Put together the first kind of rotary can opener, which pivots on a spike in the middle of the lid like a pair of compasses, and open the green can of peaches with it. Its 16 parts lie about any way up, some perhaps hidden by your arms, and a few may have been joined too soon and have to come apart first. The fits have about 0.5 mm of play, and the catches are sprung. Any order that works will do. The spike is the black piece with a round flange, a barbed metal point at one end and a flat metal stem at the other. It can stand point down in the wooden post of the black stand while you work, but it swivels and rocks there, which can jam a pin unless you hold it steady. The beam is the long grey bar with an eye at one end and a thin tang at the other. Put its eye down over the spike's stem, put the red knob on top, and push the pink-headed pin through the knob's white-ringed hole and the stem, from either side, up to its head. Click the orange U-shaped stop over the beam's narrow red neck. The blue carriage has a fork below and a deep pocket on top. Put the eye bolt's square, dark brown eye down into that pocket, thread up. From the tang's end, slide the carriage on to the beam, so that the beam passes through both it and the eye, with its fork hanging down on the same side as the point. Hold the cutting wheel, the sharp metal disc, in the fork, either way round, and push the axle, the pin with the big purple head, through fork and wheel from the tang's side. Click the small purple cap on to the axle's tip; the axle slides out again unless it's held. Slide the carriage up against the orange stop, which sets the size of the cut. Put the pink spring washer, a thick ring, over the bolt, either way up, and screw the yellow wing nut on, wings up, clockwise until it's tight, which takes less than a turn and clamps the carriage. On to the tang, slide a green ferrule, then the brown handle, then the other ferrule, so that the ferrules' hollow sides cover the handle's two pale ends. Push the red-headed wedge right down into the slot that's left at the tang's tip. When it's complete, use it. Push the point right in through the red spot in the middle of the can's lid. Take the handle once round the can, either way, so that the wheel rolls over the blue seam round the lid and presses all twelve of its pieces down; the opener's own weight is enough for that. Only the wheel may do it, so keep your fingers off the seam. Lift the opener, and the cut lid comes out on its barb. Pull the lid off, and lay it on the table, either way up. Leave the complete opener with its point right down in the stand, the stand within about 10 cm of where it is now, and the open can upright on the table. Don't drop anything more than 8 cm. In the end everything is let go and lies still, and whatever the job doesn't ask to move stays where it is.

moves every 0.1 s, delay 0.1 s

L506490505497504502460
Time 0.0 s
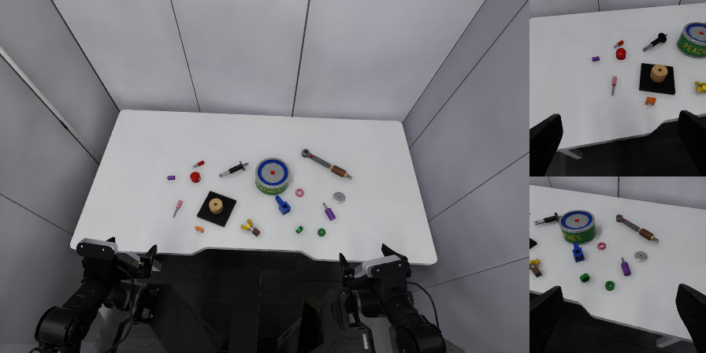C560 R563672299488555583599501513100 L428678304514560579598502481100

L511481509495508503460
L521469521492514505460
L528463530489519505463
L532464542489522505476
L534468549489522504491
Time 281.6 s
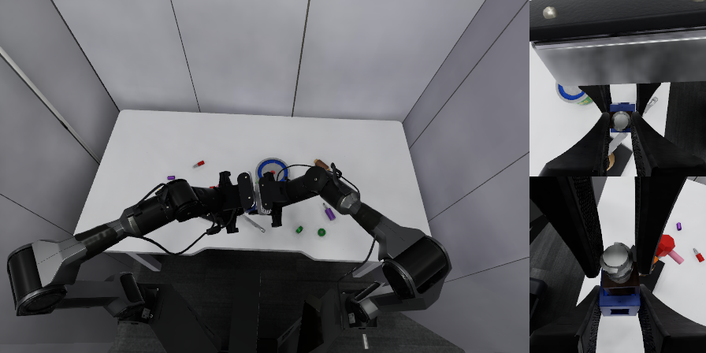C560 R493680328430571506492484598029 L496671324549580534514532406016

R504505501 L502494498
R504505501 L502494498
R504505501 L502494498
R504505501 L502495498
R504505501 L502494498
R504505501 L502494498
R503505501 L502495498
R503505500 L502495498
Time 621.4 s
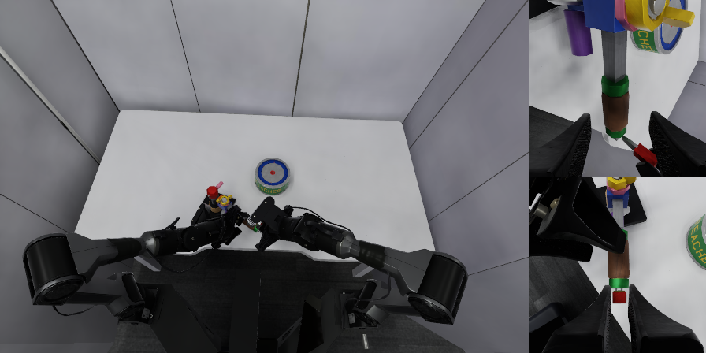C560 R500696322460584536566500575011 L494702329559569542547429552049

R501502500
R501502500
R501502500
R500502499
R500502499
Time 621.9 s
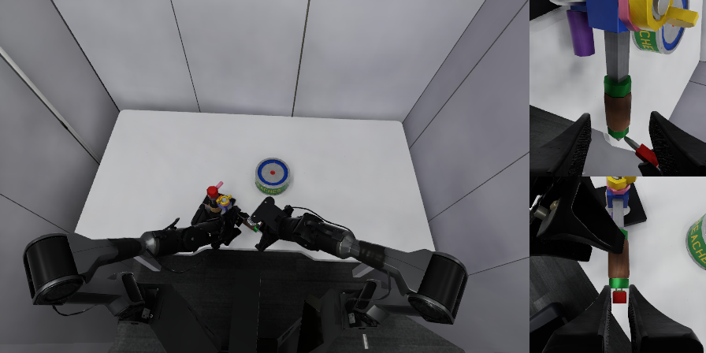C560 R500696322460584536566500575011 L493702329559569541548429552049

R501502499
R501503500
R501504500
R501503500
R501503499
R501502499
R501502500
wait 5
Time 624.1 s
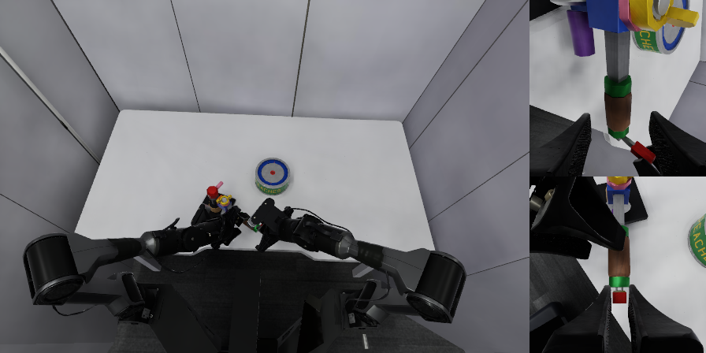C560 R500698321460584535565499576011 L493702329559570541548429552049

R500504500
R500503500
R500503500
R501502500
hold
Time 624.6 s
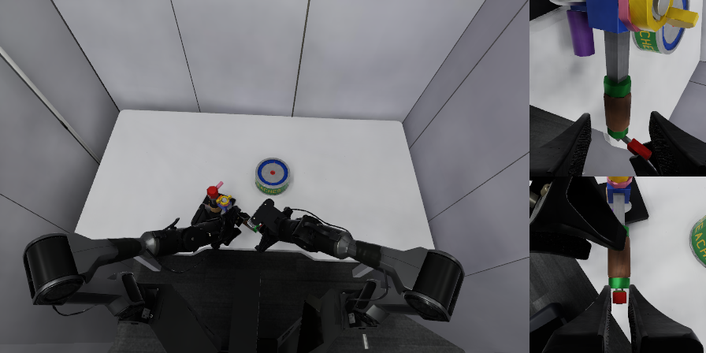C560 R499699322459584536565500576011 L493702329559570541548429552049

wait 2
L504505502499500501500
L507510504498500502500
L507507504
L509504506
L510502507
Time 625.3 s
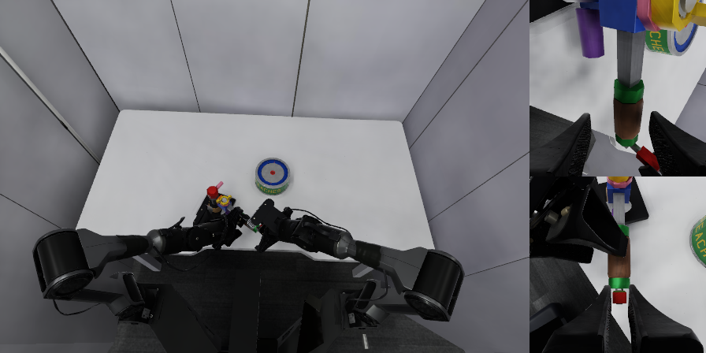C560 R499699322459584536565500576011 L494706329557572539550432554049

L510502508
L508499507
L508498507
L508498508
L508499509
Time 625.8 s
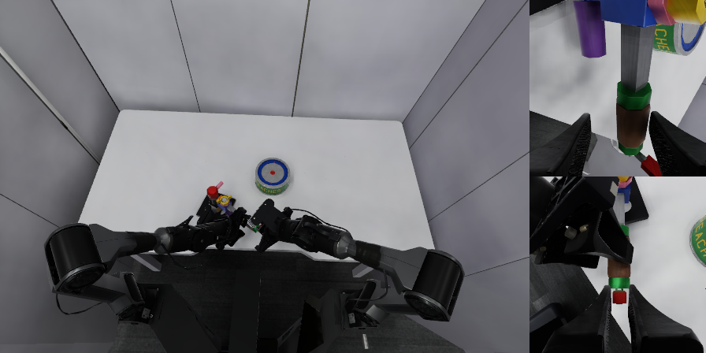C560 R499699322459584536565500576011 L496709330556573538551433554049

L509499509
L507497507
L506495506502500498500
L504494505
L504494505
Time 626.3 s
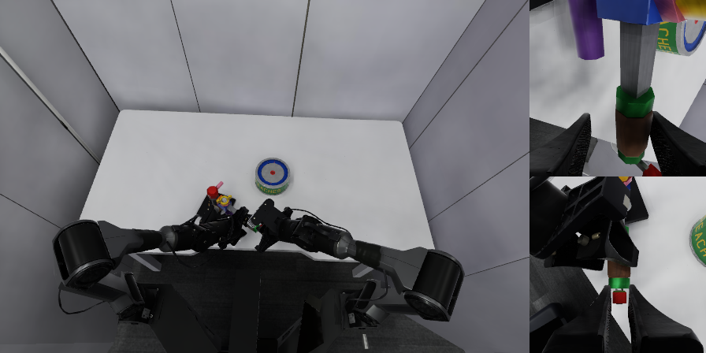C560 R499699322459584536565500576011 L497711331556573538551433554049

L504494505
L504494505
L504495504
L504495504
L504495504
L504494505
L504494505
L504494504
L504494504
L504494504
L503494505
L503494505
L503495504
L503495503
L503495503
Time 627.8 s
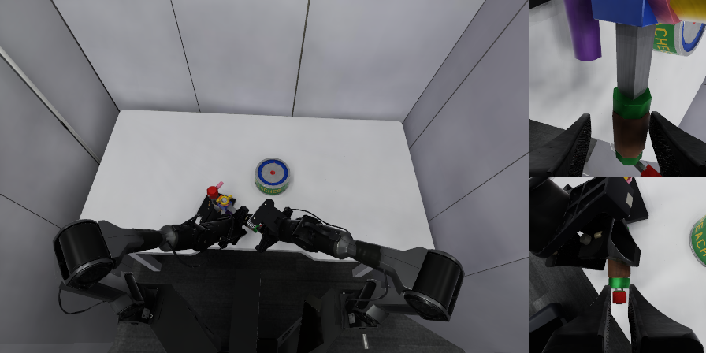C560 R499699322459584536565500576011 L498710332557573539551432554049

L503495503
L503495504
L502495504
L502496503
L502496503
L502496503
L503495504
L504493505
L504494505
L503495503
L502497501
L502497501
L502497501
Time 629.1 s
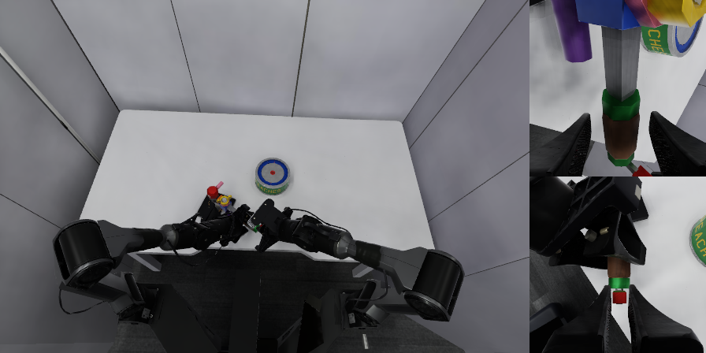C560 R499699322459584536565500576011 L498709333557572540550431553049

L502497501
L501498501
L501498501
L502498501
L502498500
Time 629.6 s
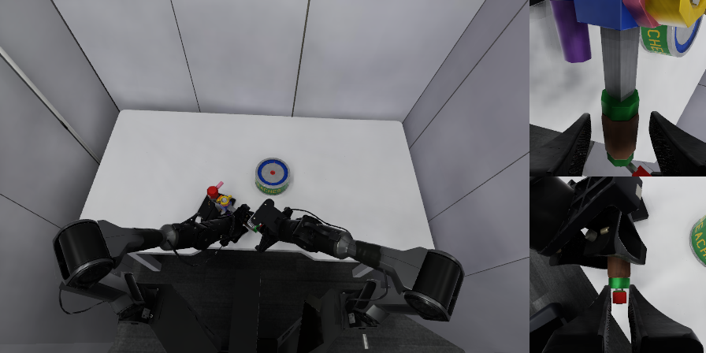C560 R499699322459584536565500576011 L499709333557572540550431553049

L502498500
L501498501
L501498501
L501498501
L502498500
L502498500
L502498501
L501498501
L501498501
L501498501
L502498501
L502498501
L502498500
L502498501
L501498501
L501498501500500499460
L502498501500500499460
L502498500500500499465
L502497501501500500474
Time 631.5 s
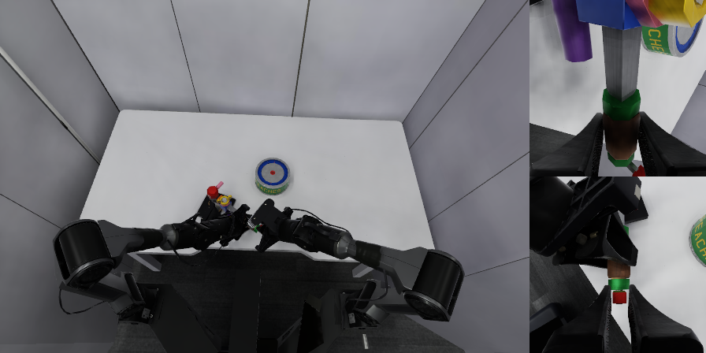C560 R500699322459584536565500576011 L499709333557572539549431553027

L501497501500500500474
L501497502501500499474
L501497501
L502497501
L501497501
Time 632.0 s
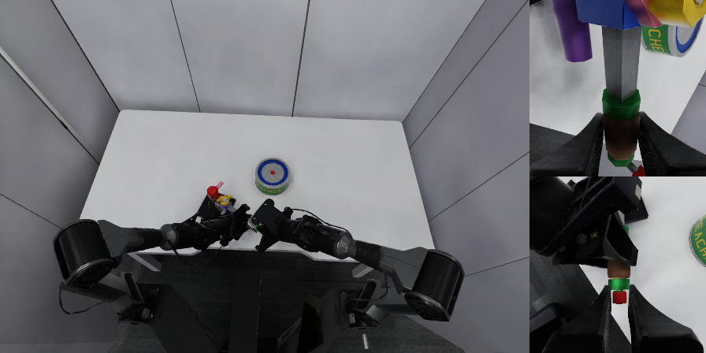C560 R500699322459584536565500576011 L499709333557572539550431553027

L501497502
L501498502
L501497502
L501497502
L501497502
L501497502
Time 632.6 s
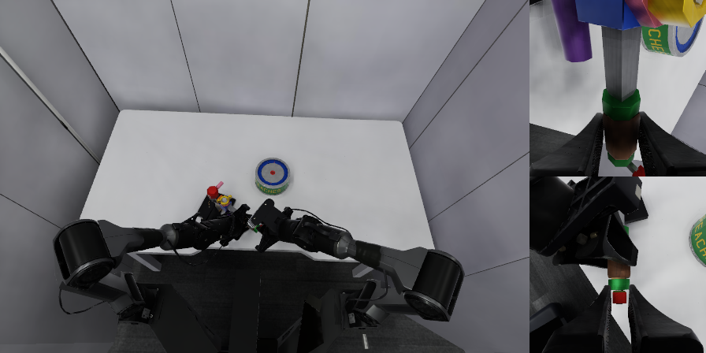C560 R500699322459584536565500576011 L499709333557572539549431553027

L501497502
L501497502
L501498501
L501498501
L501498502
L501498501
L501498501
L501498501
L501498501
L501498501
L501498501
L501498501
L501498501
L501498501
L501498501
L501498501
R499503500 L500498501
R499506500
R499508500
R499510501
R499511501
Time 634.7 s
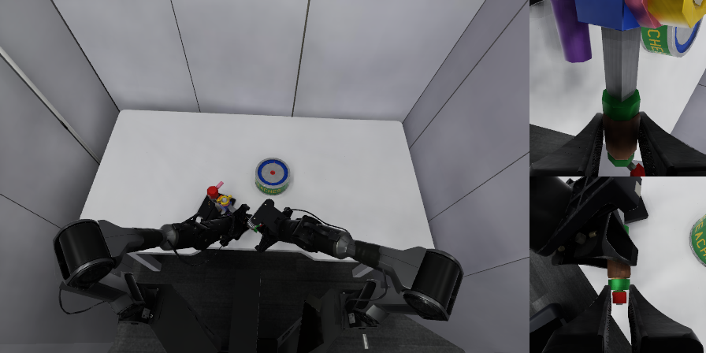C560 R499700322459584536566500575011 L499709333557572540549431553027

R500512500
R500513500
R500514500
R500511500
R500508500
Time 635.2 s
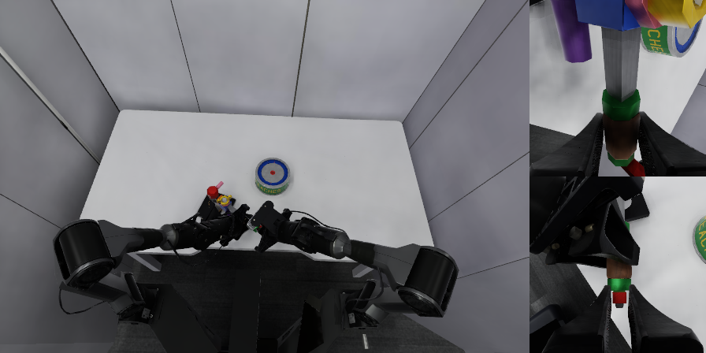C560 R499702322459584536566500575011 L499709333557572540549431553027

R500506500
R500506499
R500507499
R500507500
R501506500
R501506500
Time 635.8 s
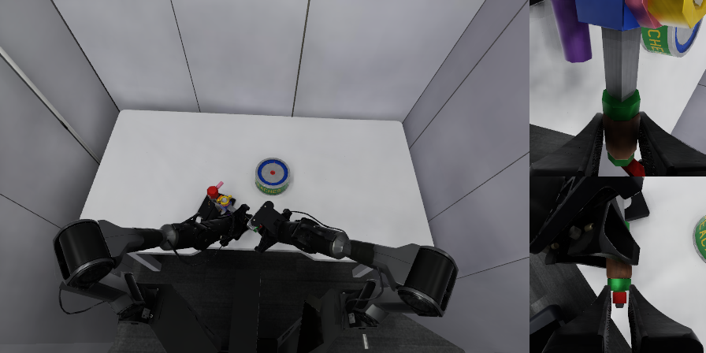C560 R499703322459584536566500575011 L499709333557572540549431553027

R500507499
R500507499
R500506499
R500506500
R500507500
R500506500 L501499500500500500523
R500506500 L501499500500500500523
R500506500 L501500500500500500519
R500506500 L498506497
R500505499 L498507496498501503500
R500505499 L498507496498501502500
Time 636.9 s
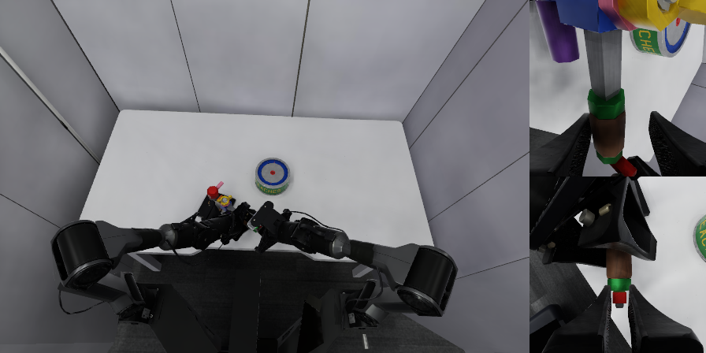C560 R499703322459584536566500575011 L499707334558570542548429552048

R500505500 L498508496497501502500
R500505500 L498508496497500502500
R500506500 L498508496497500502500
R500504499 L493501492498501503500
R500503499 L488495488498501503500
